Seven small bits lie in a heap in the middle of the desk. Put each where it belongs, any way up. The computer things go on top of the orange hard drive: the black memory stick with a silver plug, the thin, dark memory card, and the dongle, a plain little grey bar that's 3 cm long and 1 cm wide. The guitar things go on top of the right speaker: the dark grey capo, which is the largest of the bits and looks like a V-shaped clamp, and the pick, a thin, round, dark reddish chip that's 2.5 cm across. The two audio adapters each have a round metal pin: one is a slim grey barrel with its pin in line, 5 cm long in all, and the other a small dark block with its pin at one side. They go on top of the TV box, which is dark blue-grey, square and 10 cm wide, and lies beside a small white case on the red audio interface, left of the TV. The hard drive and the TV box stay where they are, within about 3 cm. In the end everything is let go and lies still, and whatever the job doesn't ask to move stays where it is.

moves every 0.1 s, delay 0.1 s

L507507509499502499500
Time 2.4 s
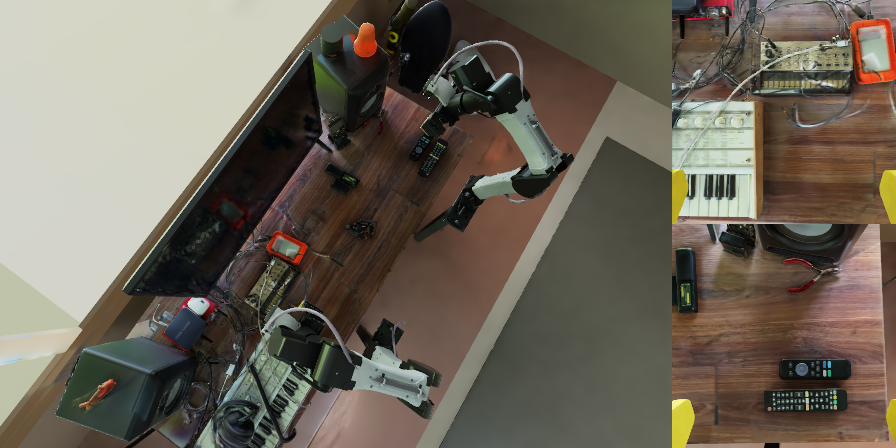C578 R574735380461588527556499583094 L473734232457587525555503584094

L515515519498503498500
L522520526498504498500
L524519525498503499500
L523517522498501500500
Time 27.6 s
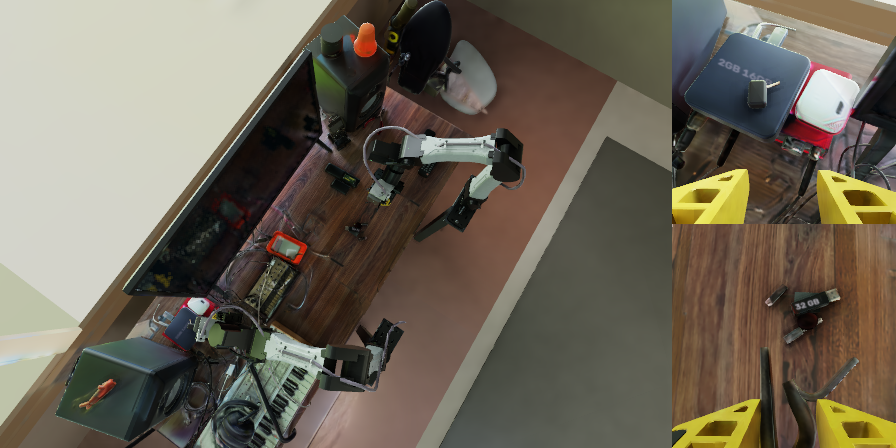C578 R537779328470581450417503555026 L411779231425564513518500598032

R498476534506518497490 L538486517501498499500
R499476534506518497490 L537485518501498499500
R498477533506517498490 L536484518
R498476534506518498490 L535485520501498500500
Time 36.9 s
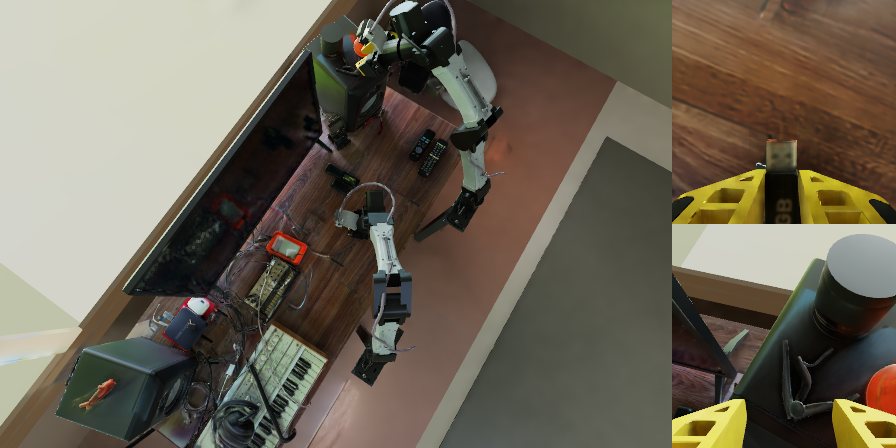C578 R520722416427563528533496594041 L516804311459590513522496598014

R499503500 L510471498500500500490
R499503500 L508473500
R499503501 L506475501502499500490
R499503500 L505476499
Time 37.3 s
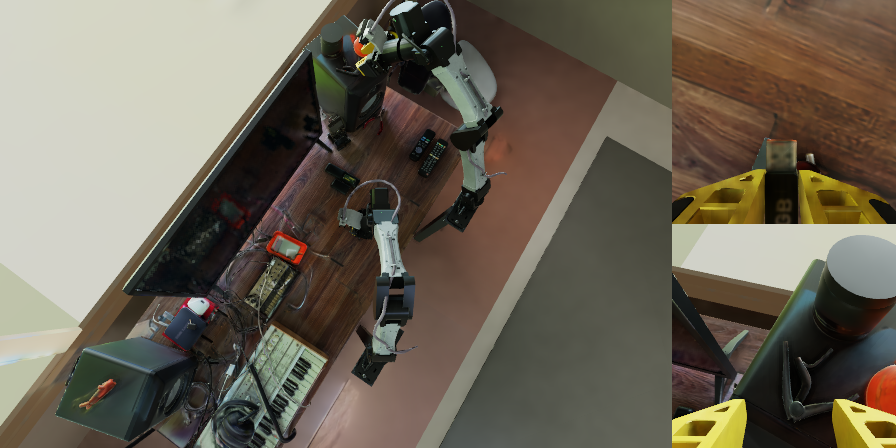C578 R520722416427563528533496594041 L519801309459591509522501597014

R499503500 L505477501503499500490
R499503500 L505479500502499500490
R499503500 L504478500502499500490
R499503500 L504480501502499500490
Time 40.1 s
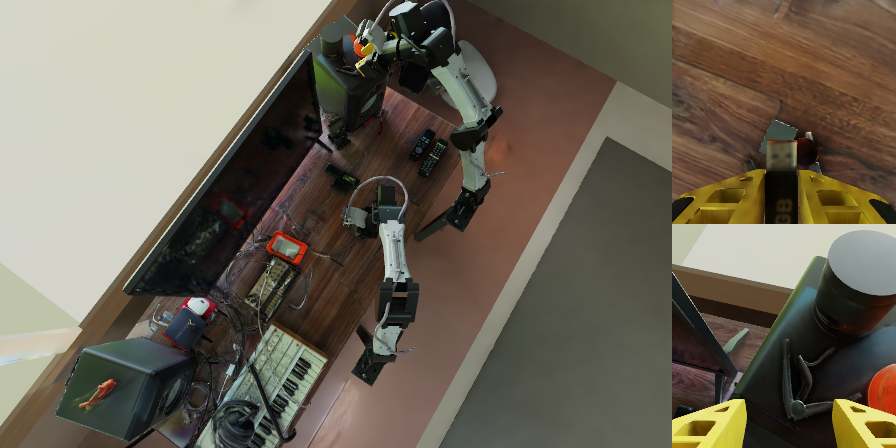C578 R520723416427563527533497594041 L521793308459591508522501598014

L454496486498506499490
L458498485497507499490
L461501485496509498490
L461502486497510498490
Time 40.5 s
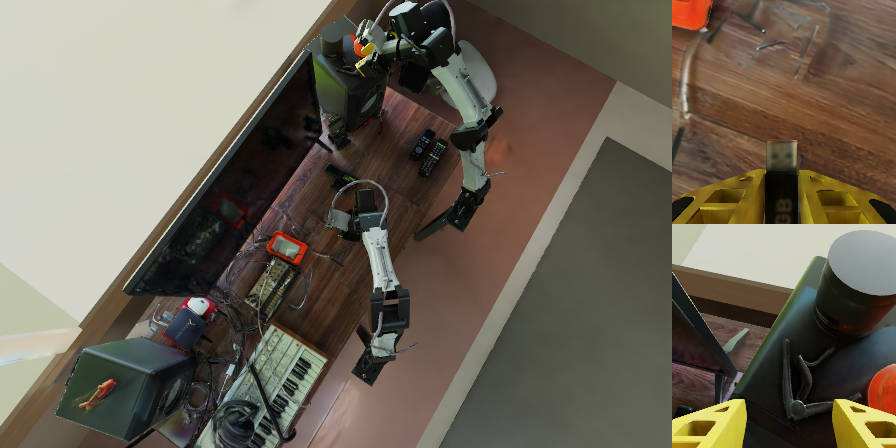C578 R520723416427563527533497594041 L507790306458590511524500597014

L462503486497510497490
L462504485497510497490
L462505486497510497490
L464506486497510498490
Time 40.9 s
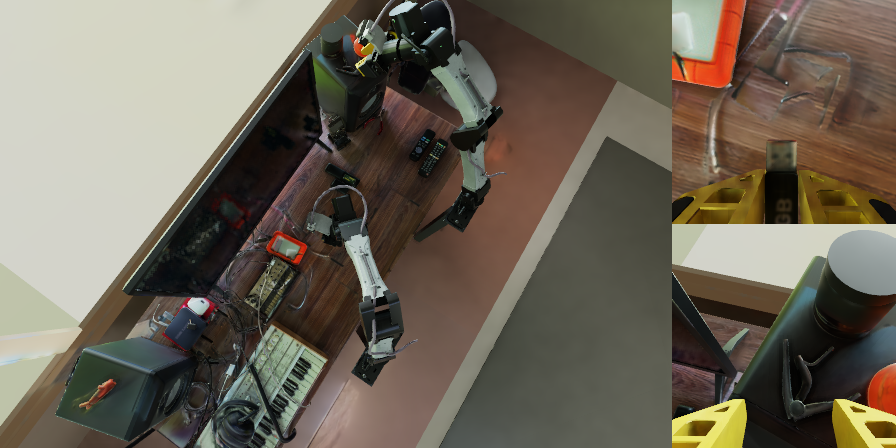C578 R520723417427563527533497594042 L493789302458590513529500596014

L463508486497510498490
L463509486497510497490
L464510487498510497490
L464516488498510497490
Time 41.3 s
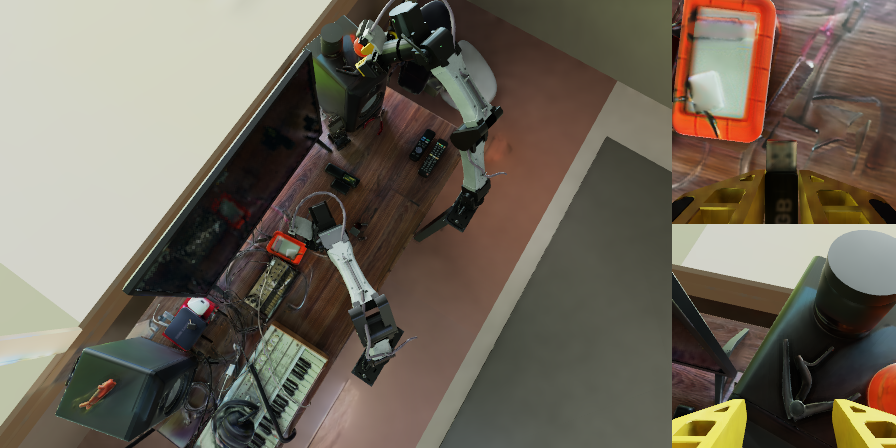C578 R520723417427563527533497594042 L479789299459590514535501594014

L466522489498510497490
L471527489496509496490
L481537491495508495490
L489543495495507495490
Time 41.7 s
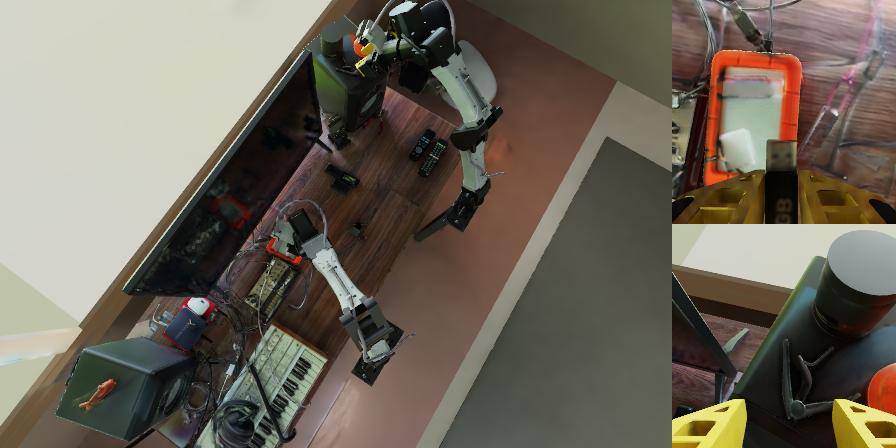C578 R520723417427563527533497594042 L465790296458589519540500592014

L495543497496506495490
L498541495496504494490
L499534494496503494490
L500531494496502495490
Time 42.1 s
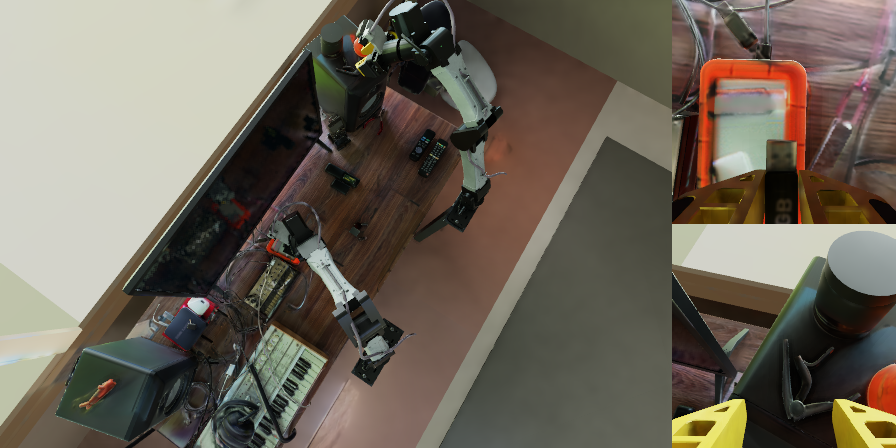C578 R520723417427563527533497594042 L464796297459589520543500590014

L500530495497502495490
L500531494497501495490
L501532493496501495490
L501532493496501495490
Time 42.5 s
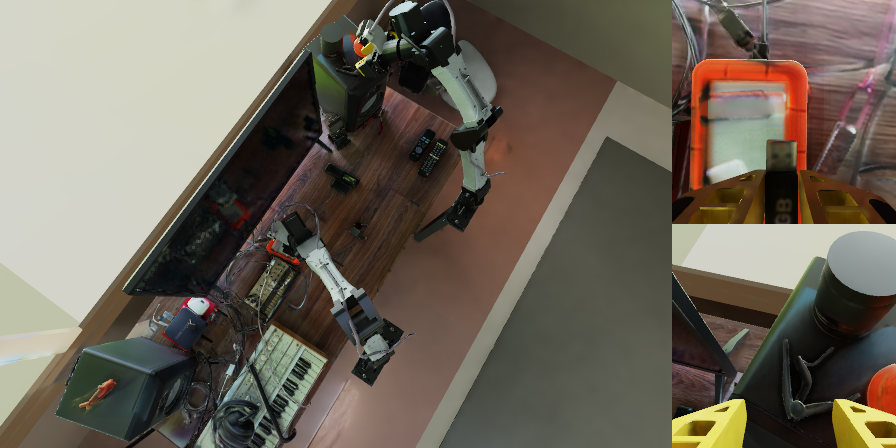C578 R520723417427563527533496594042 L463799298459589520544500590014

L500531494497501495490
L500529493497501495490
L501526492497501495490
L502524492497501495490
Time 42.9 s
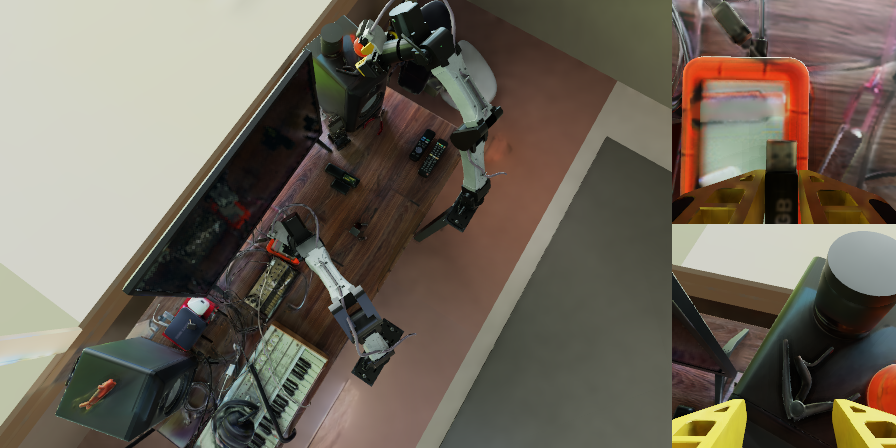C578 R520723417427563527533496594042 L463802298459589520544500590014

L502522493497501495490
L502522493497501495490
L502522494497501495490
L502519494497501496490
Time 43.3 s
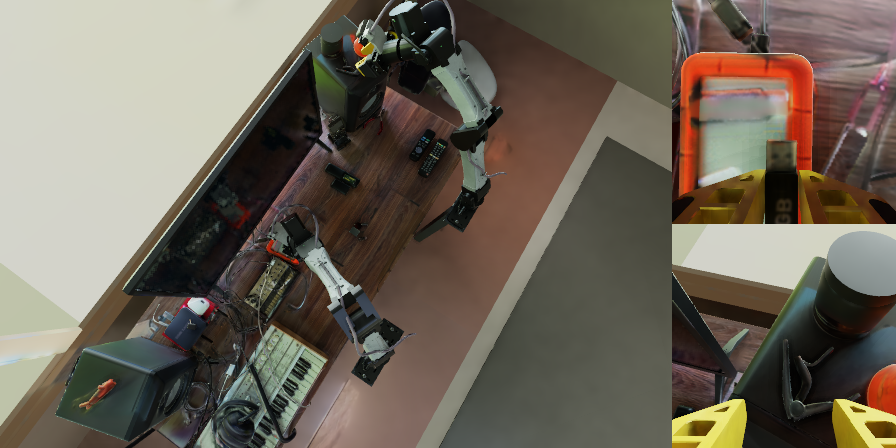C578 R520723417427563527533496594042 L463804297460590519544500590014

L502511497498501497490
L501503500
hold
hold
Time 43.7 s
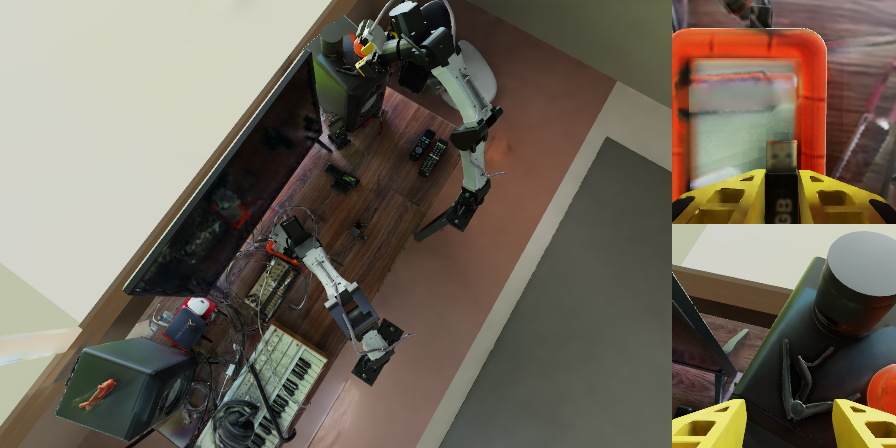C578 R520723417427563527533496594042 L463808296463591517545501589014

hold
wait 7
L499499501500500501517
L499499501501500501517
L498499501501500501514
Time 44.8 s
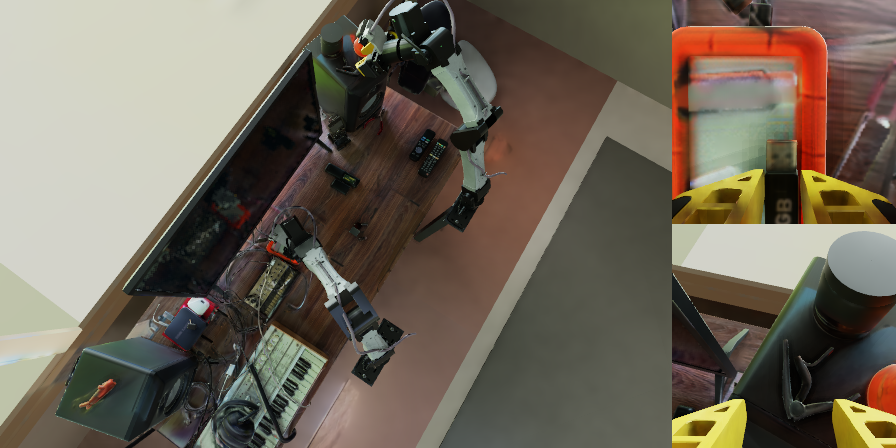C578 R520723417427563527533496594042 L464808296464592517545501589023

hold
L499499501
L499499500
L499490501502500502500
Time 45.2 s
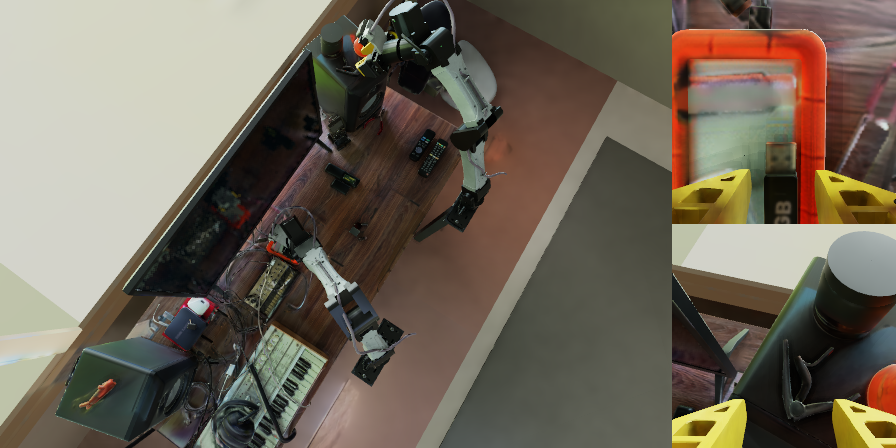C578 R520723417427563527533496594042 L463808296463591518545501589030

L498482502503500503500
L497474503505500504500
L497466504506500505500
L496460504508500506500
L496458504508500506500
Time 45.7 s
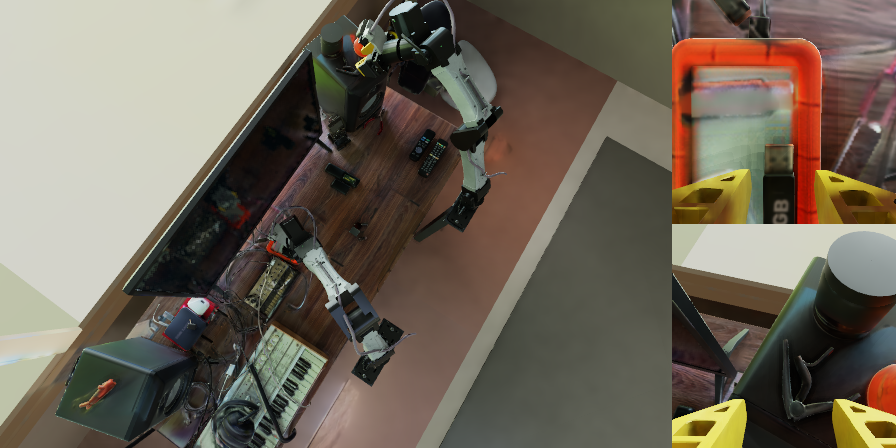C578 R520723417427563527533496594042 L463805297462590519545500589030

L512465504506495503500
L528473505505491500500
L532478505504489499500
L538479508505487499500
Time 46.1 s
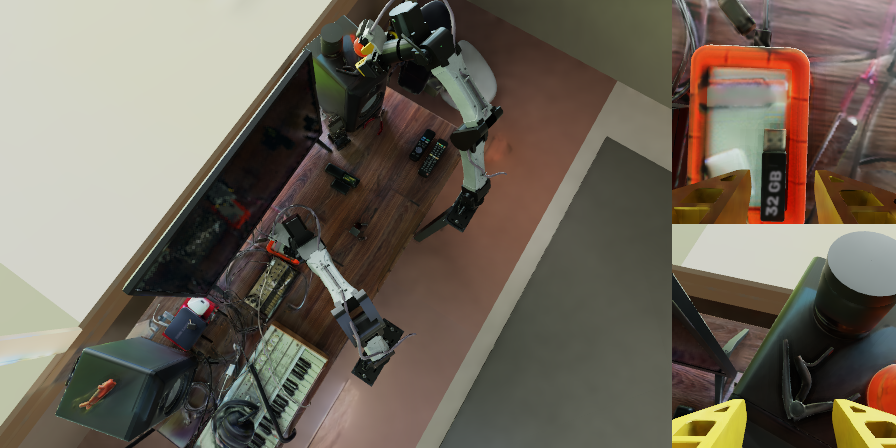C578 R520723417427563527533496594042 L466799297461590520541497591030

L540481505505485498500
L540481504505483499500
L541482505506482499500
L542484504506481499500
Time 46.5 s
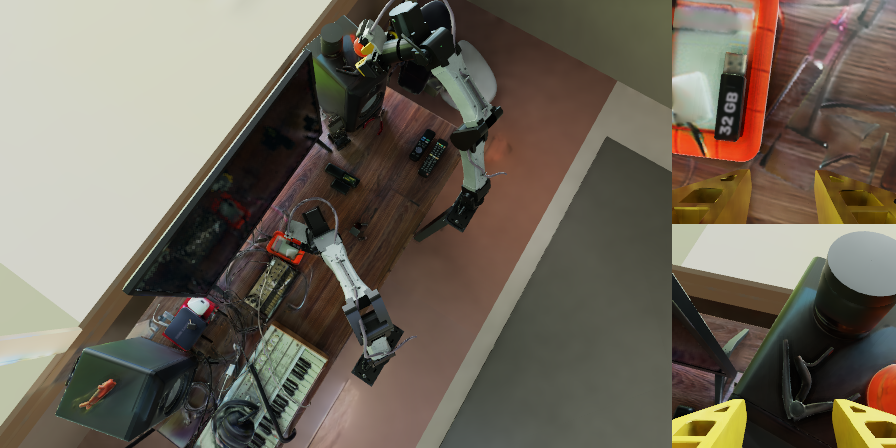C578 R520723417427563527533496594042 L480797299463591516531496595030

L540484504506481499500
L540485505506481500500
L540485507507480500500
L538486509508480501500
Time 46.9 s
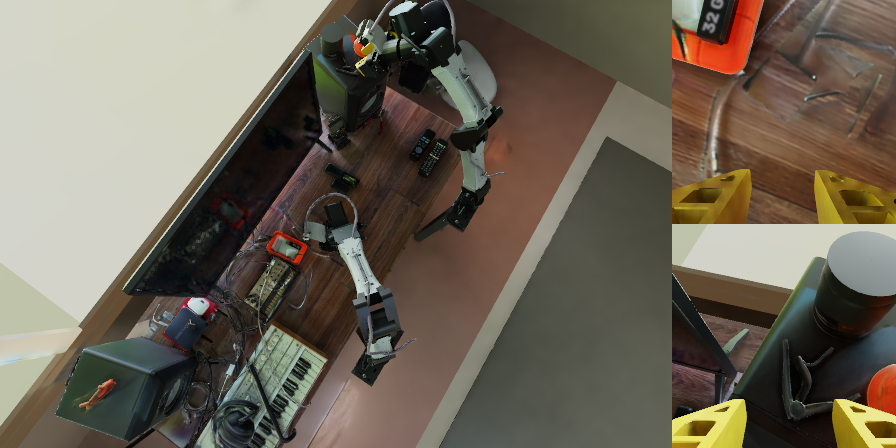C578 R520723417427563527533496594042 L496798299464593509515497599030

L538491509507480500500
L539497507506480500500
L538502507505481500500
L537508505503482500500
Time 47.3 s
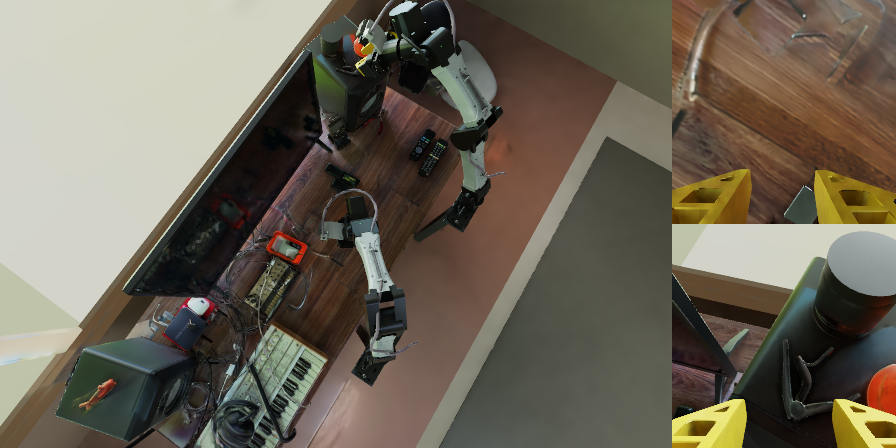C578 R520723417427563527533496594042 L507796302465593508501492600030

L533508503502483500500
L528506503503485500500
L523504504503487501500
L519503503502489501500
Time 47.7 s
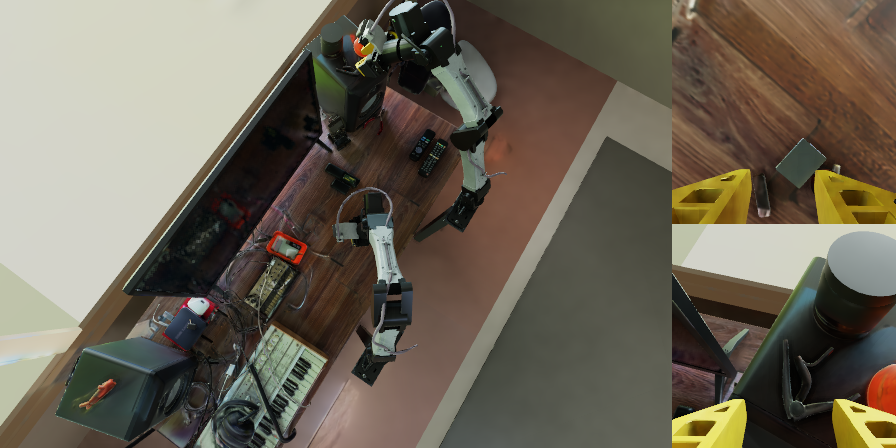C578 R520723417427563527533496594042 L518800303466594503487492599030

L516503502502491501500
L513502501502492501500
L512501501501494501500
L512501501500495501500
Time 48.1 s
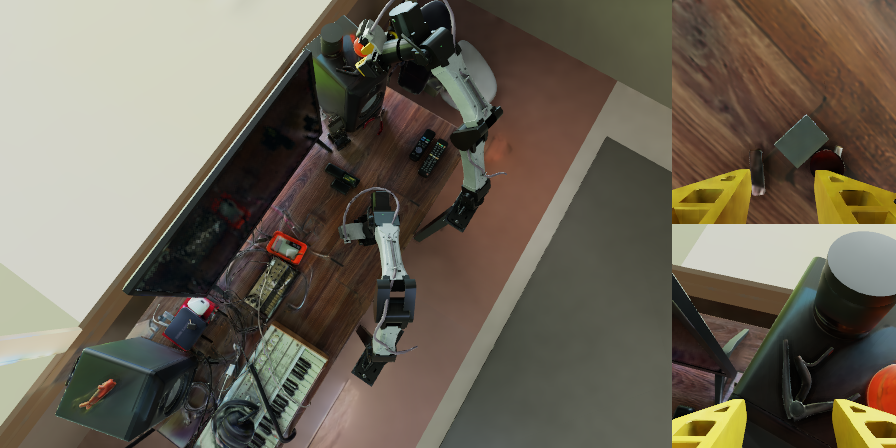C578 R520723417427563527533496594042 L523801303466594502479491597030

L512501501500496501500
L512502501501496501500
L510501501501496501500
L507500501
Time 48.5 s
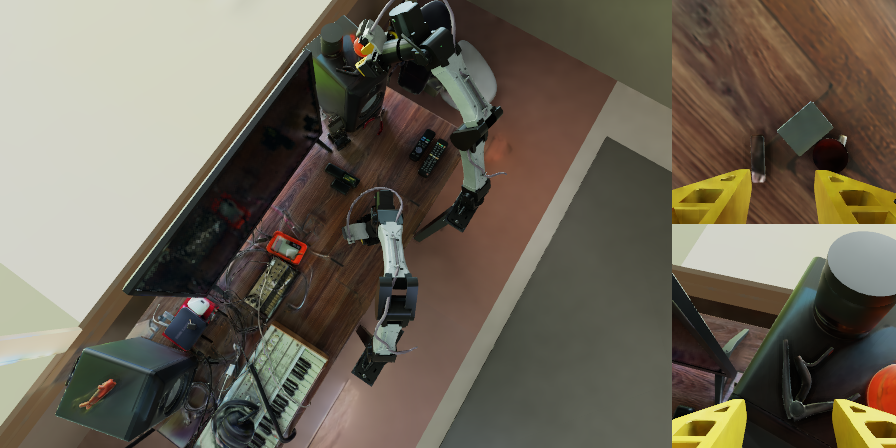C578 R520723417427563527533496594042 L525802303466594501475490596030

L505499500
L504499500
L505499500
L504498499
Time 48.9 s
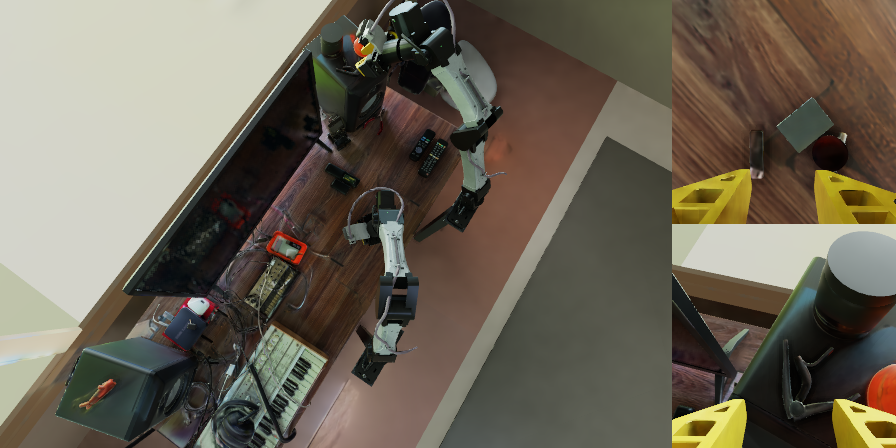C578 R520723417427563527533496594042 L526802303466594500473490596030

L503499500
hold
hold
hold
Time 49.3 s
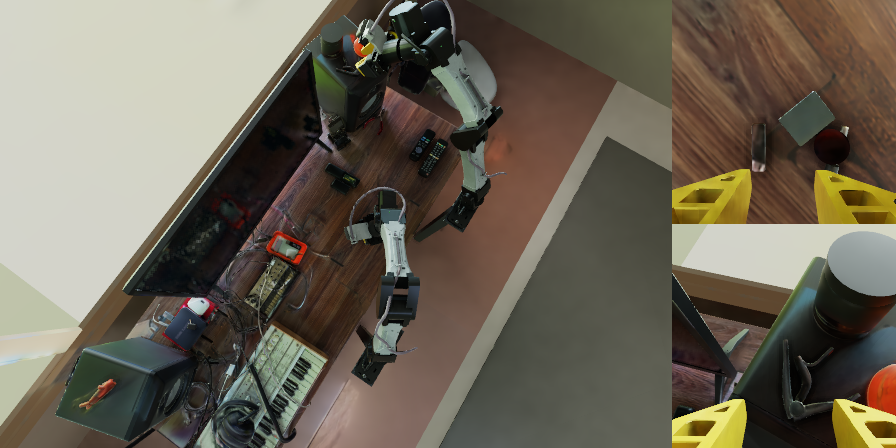C578 R520723417427563527533496594042 L527802304466594500473490596030

hold
hold
L501508497497501500495
L502517495494501500495
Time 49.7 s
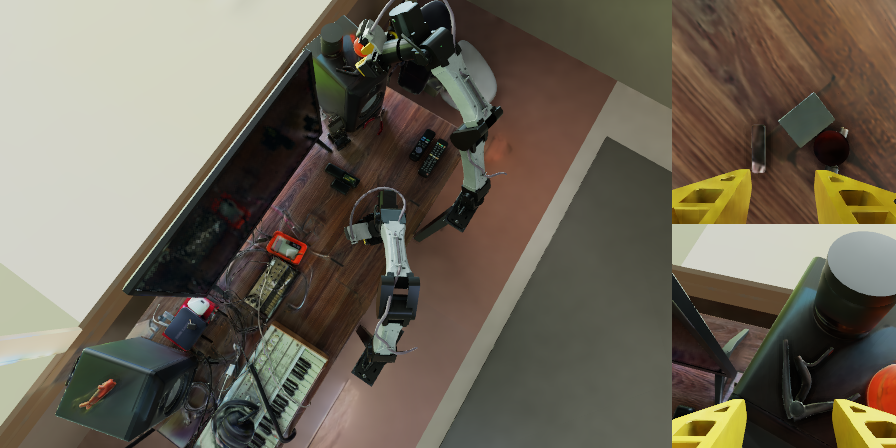C578 R520723417427563527533496594042 L527802303465594500473490596029

L501524493492501500500
L500525492492500500500
L500519493494500500500
L500514495496500500500
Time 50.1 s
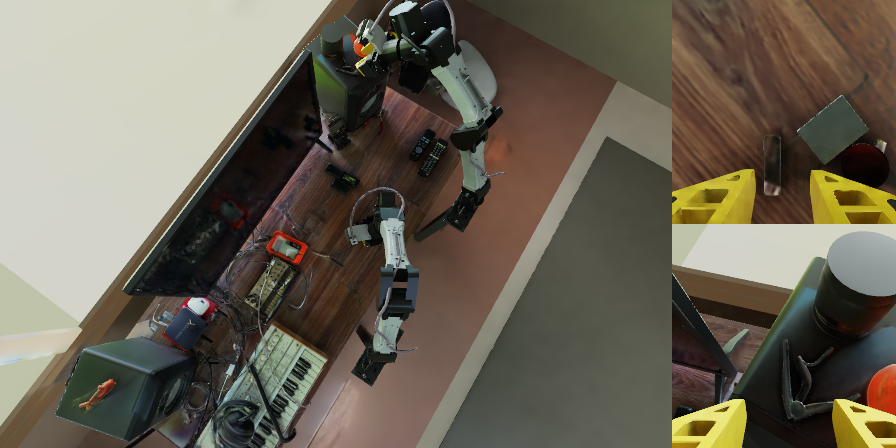C578 R520723417427563527533496594042 L527811301465593492474499596026

L500510496497500500500
L500508496
L500505497
L500503498
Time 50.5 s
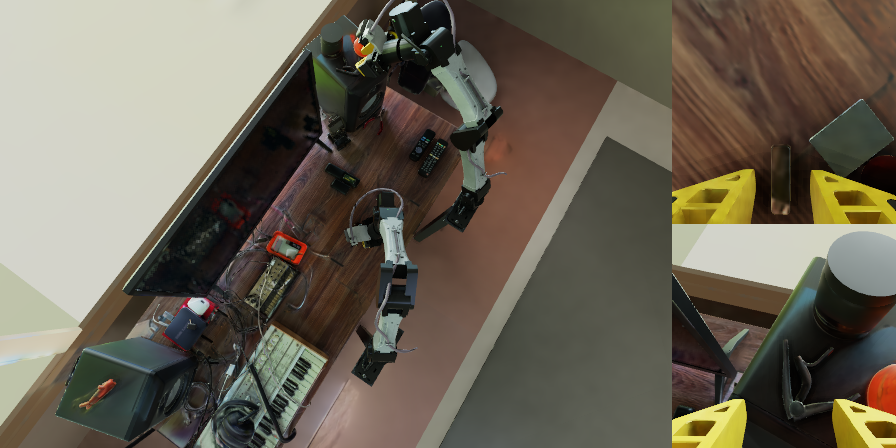C578 R520723417427563527533496594042 L527813300464593490474501596026

L500503498
L500503498
L500503498
L500503498
L500503497499500500475
L500503497498500500475
L500503497498500500492
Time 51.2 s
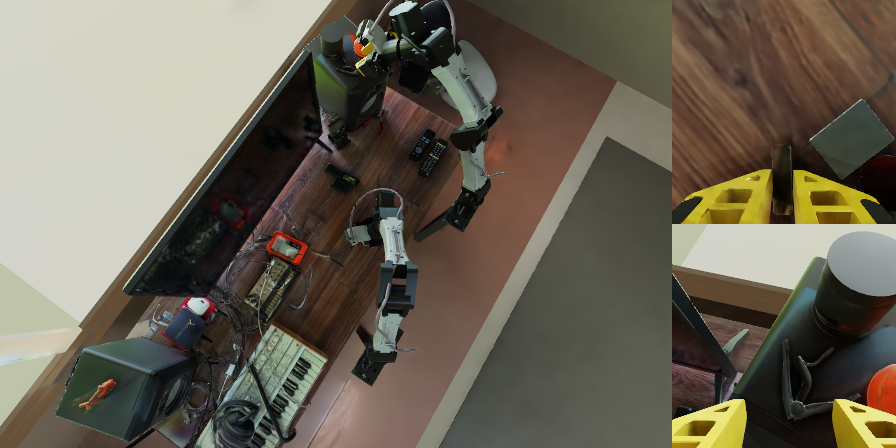C578 R520723417427563527533496594042 L527813300464593489474501596008

L500503498499500500493
L500503498499500500493
L500503498499500500493
L500494500502500499493
L500484503505500499493
L501477504506500499493
L501469507509500499493
L501463510511500499493
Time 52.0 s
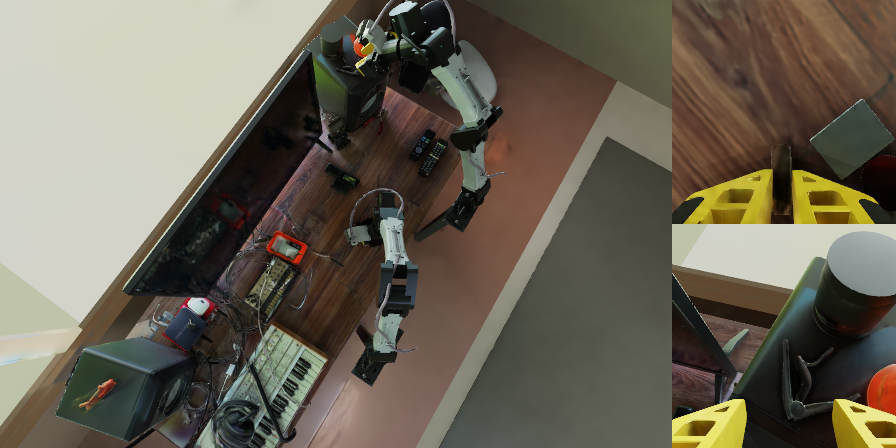C578 R520723417427563527533496594042 L527812300464593490474500596008

L501458511513500499493
L506457507507500499493
L511458502500500499493
L515460504497500499493
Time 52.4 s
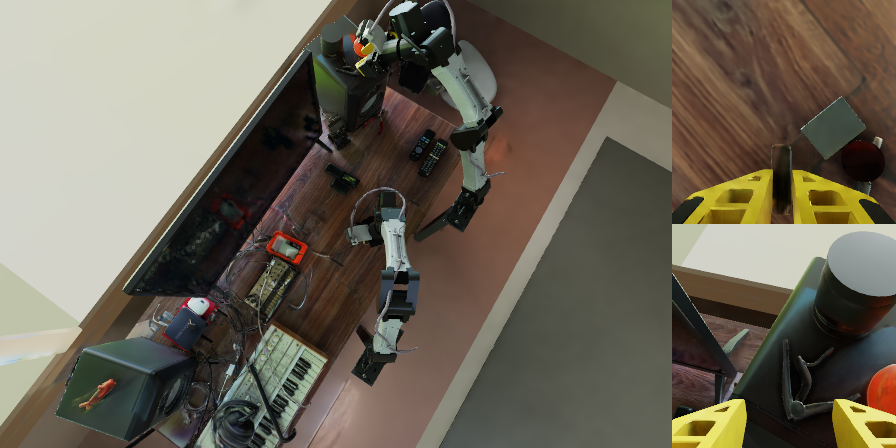C578 R520723417427563527533496594042 L527805300464593491474499596008

L517463510499500499493
L512478509
L507489508
L503492507503499499493
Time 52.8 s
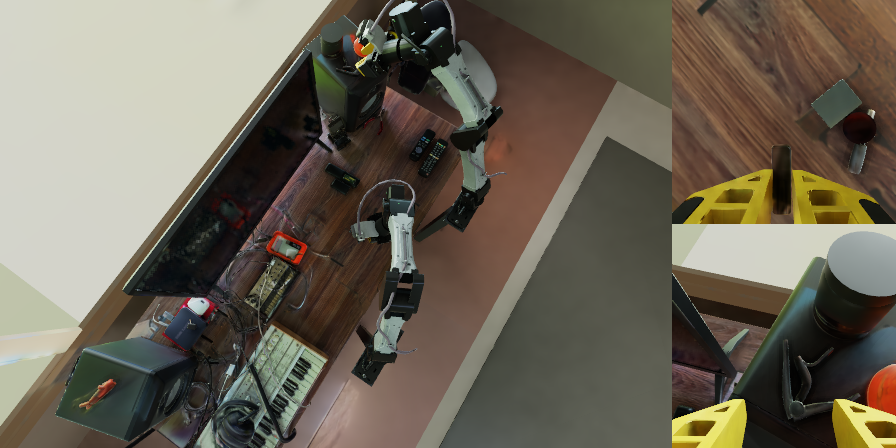C578 R520723417427563527533496594042 L531797300463592486475504597008

L503490506504499499493
L503490506504499499493
L503489506504499498493
L502490505503500498493
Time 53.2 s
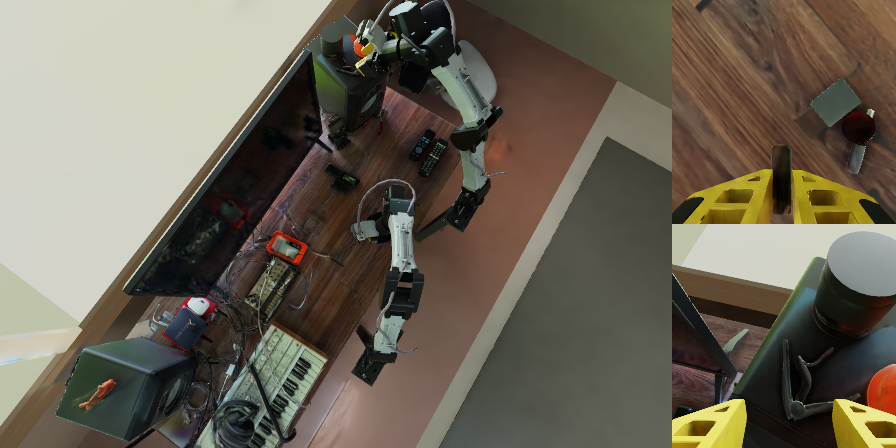C578 R520723417427563527533496594042 L531797301463592487474504596008

L502493503
L501495501
L501495501
L500495501
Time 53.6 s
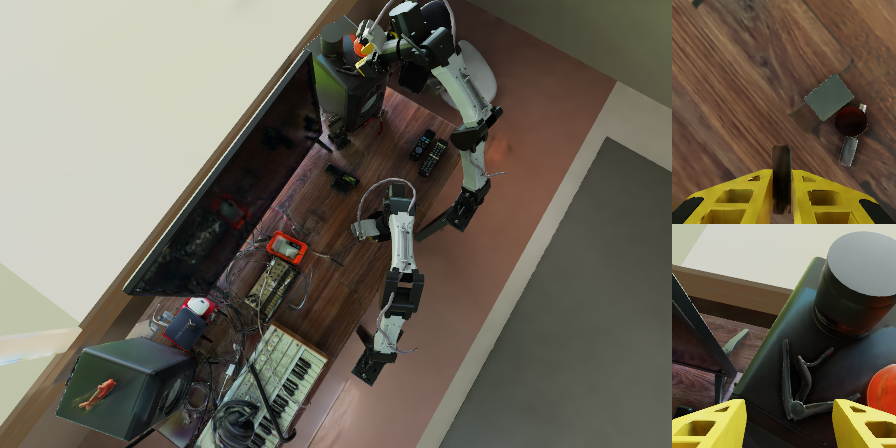C578 R520723417427563527533496594042 L532796301464593487474503596008

L500495501
L500496500
L500496500
L500496500
L499497500
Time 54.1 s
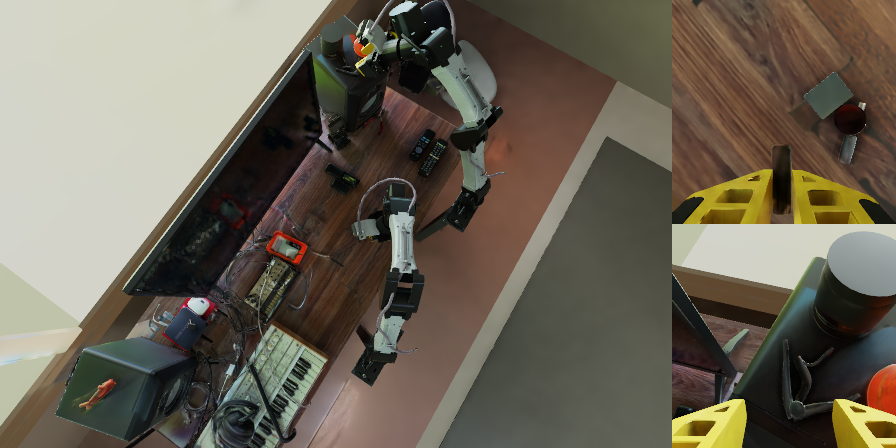C578 R520723417427563527533496594042 L532795301465593488473502596008

hold
hold
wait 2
L488499497500505500493
L477498494500510499493
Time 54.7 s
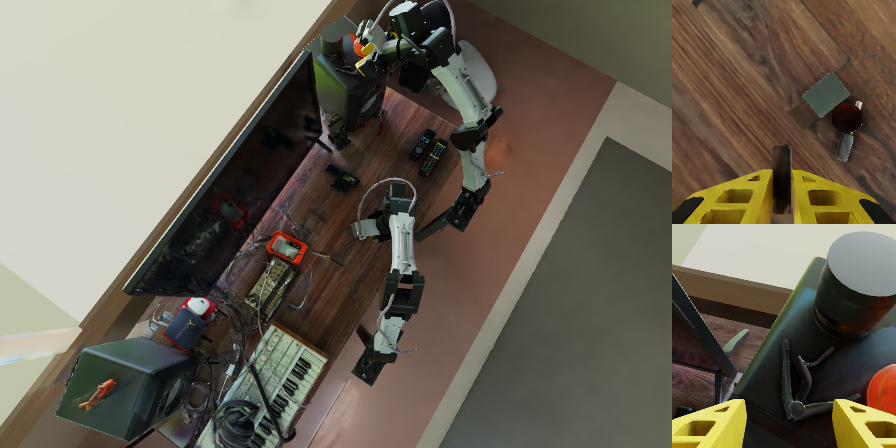C578 R520723417427563527533496594042 L532794302465593489475501597008

L464497489499516498493
L455498485497520498493
L462501486495519499493
L465503485494521499493
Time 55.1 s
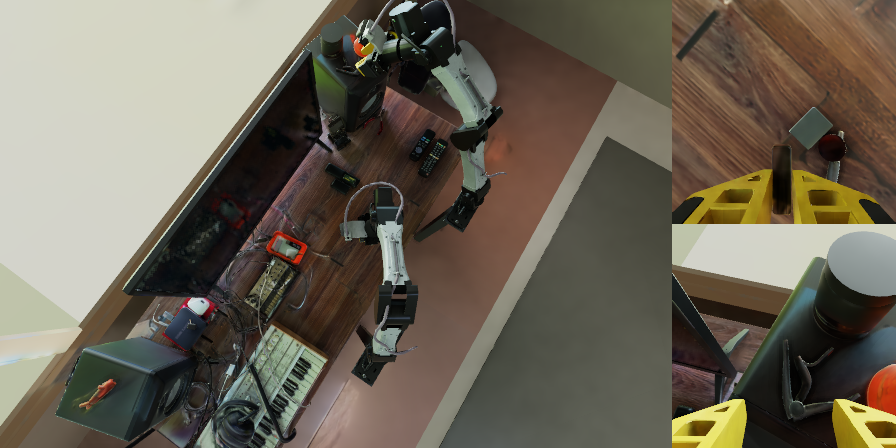C578 R520723417427563527533496594042 L521791300466594498486498599008

L465505486494523498493
L469505486494520498493
L466504485495521499493
L465505486496523499493
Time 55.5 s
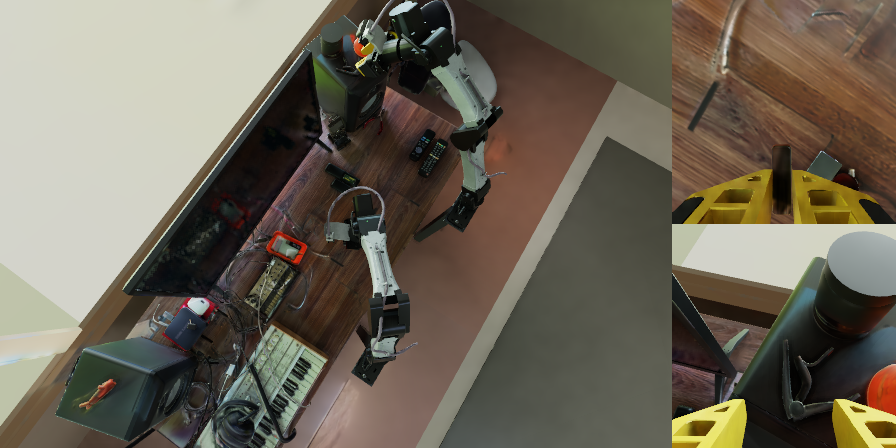C578 R520723417427563527533496594042 L510790298467594503505499600008

L469506486495521499493
L467507485495522499493
L467509486496523499493
L471509486496521499493
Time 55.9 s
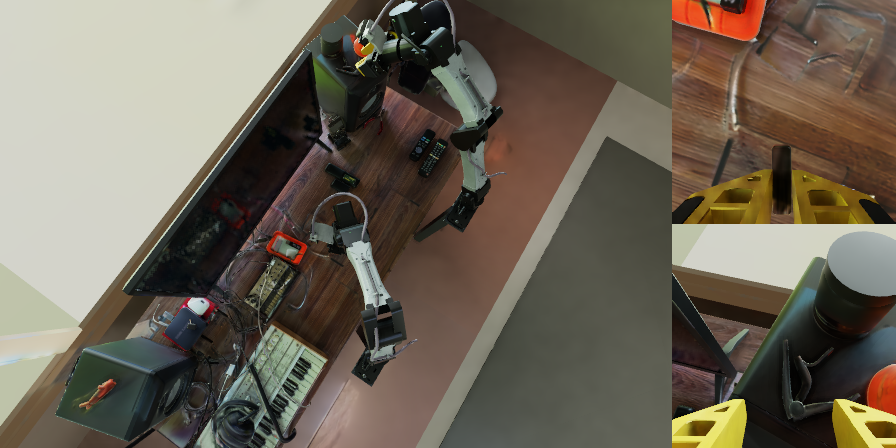C578 R520723417427563527533496594042 L498789295468594510524498597008

L469509486496522499493
L468510488496523499493
L471511488496521499493
L470512487497522500493
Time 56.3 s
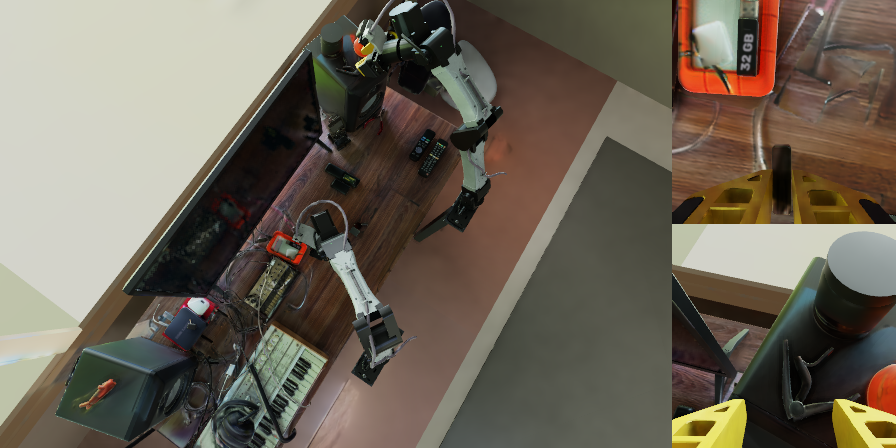C578 R520723417427563527533496594042 L484789292470594516543499590008

L469513488498523500493
L473513488498521500493
L472516488498522500493
L472521490498523500493
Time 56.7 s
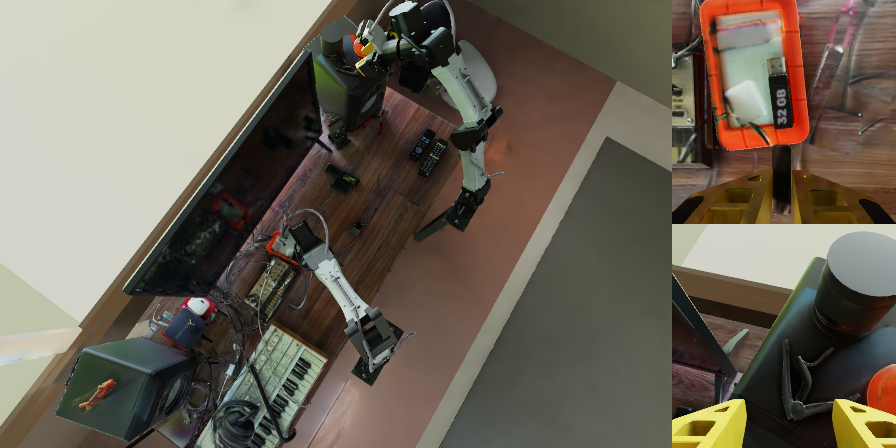C578 R520723417427563527533496594042 L473790289470593522559499581008

L475523491497520499493
L484535493496516498493
L493542499496512497493
L498544499496508496493
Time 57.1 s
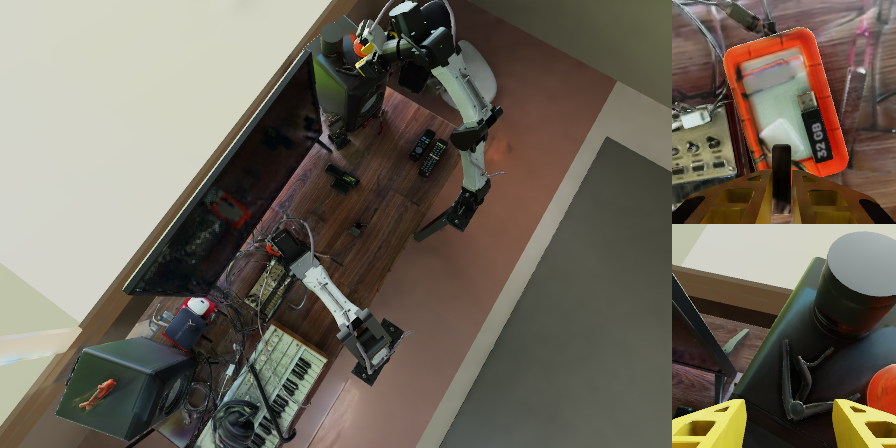C578 R520723417427563527533496594042 L464791288470591528570501572008

L501543496495505495493
L501536494496503495493
L502533494497502495493
L502532495497501495493
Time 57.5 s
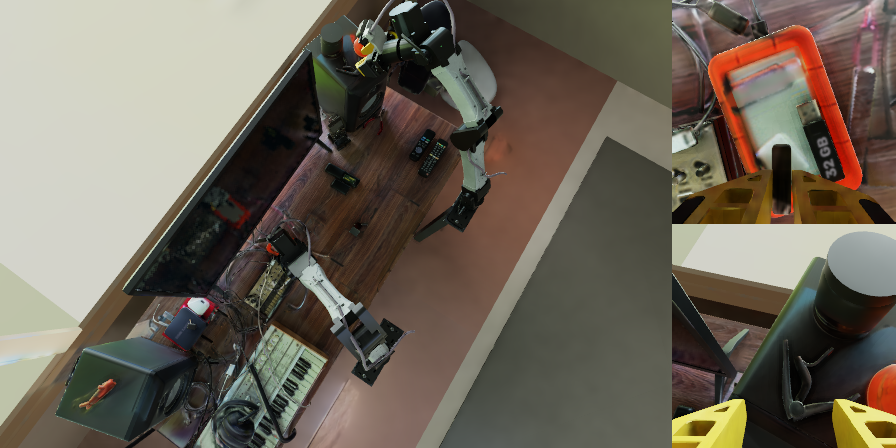C578 R520723417427563527533496594042 L463797289471591529574502568008

L503534495496500495493
L504535494496500495493
L504534494496500495493
L504533494496500495493
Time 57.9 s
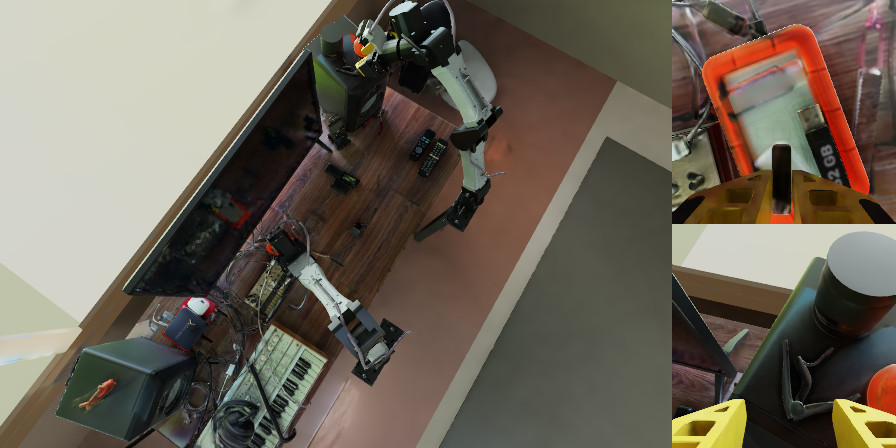C578 R520723417427563527533496594042 L462800289471591529574502567008

L504531494496500495493
L504528494496500495493
L505526493497500495493
L504524494497500495493
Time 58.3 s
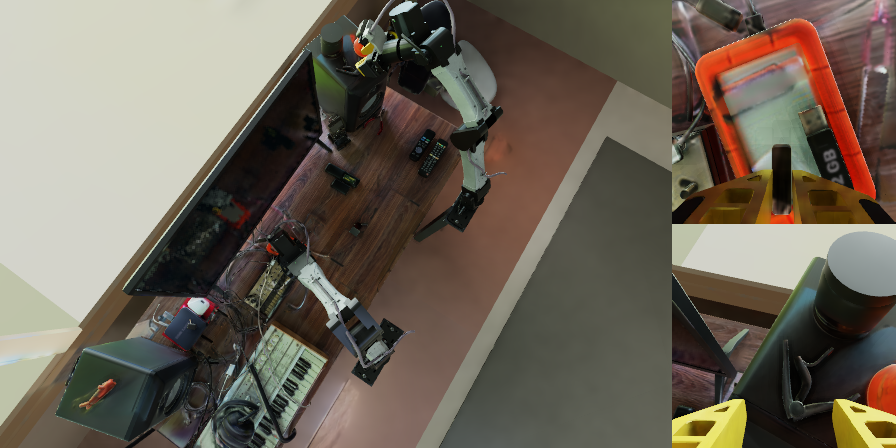C578 R520723417427563527533496594042 L462801289471591529574502567008

L505524493497499495493
L504524493497499495493
L504520494497499496493
L502512496498499497493
